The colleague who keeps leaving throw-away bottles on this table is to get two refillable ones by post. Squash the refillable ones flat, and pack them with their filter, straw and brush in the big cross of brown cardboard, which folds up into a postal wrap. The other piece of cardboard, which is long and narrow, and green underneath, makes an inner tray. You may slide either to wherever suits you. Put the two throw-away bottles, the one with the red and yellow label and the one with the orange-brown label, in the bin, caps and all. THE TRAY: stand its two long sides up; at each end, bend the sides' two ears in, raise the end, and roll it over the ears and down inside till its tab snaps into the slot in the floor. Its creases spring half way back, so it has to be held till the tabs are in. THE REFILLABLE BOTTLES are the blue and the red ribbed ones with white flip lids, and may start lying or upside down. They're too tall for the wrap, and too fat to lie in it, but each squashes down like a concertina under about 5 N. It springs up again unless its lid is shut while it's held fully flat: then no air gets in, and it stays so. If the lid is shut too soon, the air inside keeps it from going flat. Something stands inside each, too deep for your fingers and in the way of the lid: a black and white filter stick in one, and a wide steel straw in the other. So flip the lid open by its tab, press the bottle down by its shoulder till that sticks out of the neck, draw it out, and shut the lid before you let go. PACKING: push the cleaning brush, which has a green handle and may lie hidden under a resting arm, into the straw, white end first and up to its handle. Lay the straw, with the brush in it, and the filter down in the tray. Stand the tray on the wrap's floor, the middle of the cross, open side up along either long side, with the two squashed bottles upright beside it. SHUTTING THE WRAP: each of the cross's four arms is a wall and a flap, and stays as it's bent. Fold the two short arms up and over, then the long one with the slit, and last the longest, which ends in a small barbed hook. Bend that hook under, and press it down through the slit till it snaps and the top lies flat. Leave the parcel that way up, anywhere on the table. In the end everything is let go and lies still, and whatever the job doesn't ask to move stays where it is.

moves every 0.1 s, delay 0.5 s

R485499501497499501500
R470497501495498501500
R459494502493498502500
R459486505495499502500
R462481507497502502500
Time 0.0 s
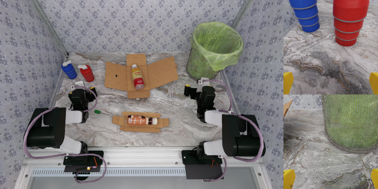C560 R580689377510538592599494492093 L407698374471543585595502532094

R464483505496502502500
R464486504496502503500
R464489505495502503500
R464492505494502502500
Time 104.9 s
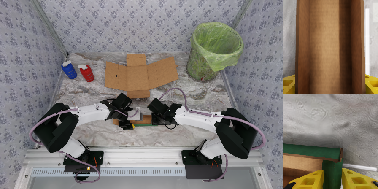C560 R519709330489596527599511505017 L484712330548588503503502400057

R503504493497503499500 L504502494
R503504493497502499500 L504502494
R502504493497502499500 L504502494
R502504493497502499500 L504502494
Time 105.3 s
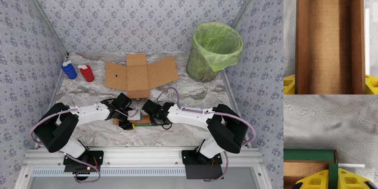C560 R520710330502596528600498502008 L484712330548588503503502400057

R502504494497502499500 L504502494
R503504494496502500500 L504502494
R502503494496502500500 L504502494
R502503494497502500500 L504502494
R502503495497502500500 L504502494
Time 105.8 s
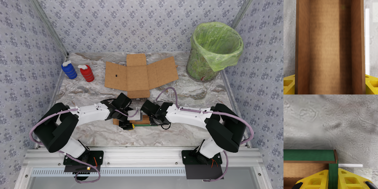C560 R520710330502596528600497502008 L484712330548588503503502400057

R502503496497502500500 L504502494498501499514
R502503496497502500500 L504502494498501499506
R502503496 L504502494
R502503496 L503502496499502499495
R502503497 L503501496
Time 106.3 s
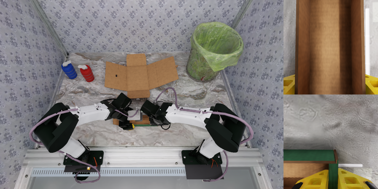C560 R520710330503596528600497501008 L484712330548588503503502400057

R502503497 L503501496
R502503498 L503501496
R502503498 L503501496499502499512
R502503498 L503501496499502499512
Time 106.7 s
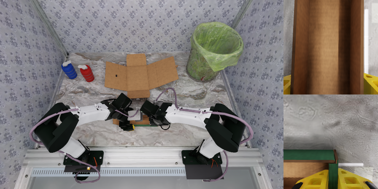C560 R520710329503596528600497500008 L485712330548588503504501400063

R502503497 L502501497499502500507
R502503497498498499500 L501501499
R502503498498498499500
R503503498498498499500
R503503498498498499500 L489499501500502505500
